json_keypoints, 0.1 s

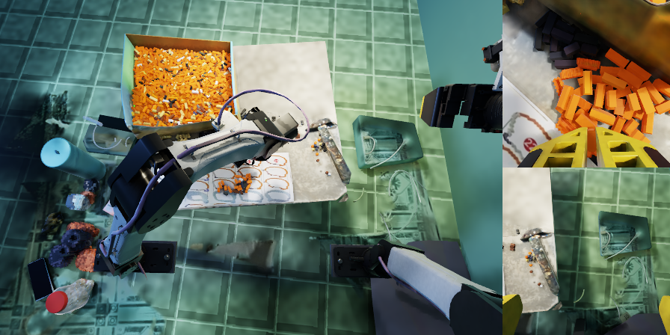R 278 -352 317, 49 -1 -87, -1 -100 0, 94. L 303 63 28, 32 42 -85, 72 -69 -8, 5. Camera 60 -4 725, 25 2 -97, 2 -100 -1
{"right": {"points": [219.1, -351.8, 422.0, 278.5, -295.3, 317.4, 277.5, -409.7, 317.5]}, "left": {"points": [264.7, 11.7, 129.7, 312.1, 53.9, 27.1, 293.8, 71.4, 29.0]}}

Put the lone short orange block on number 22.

{"right": {"points": [219.0, -351.8, 422.0, 278.5, -295.2, 317.5, 277.5, -409.6, 317.6]}, "left": {"points": [237.9, 32.0, 142.0, 291.8, 63.6, 39.0, 279.0, 79.2, 39.0]}}
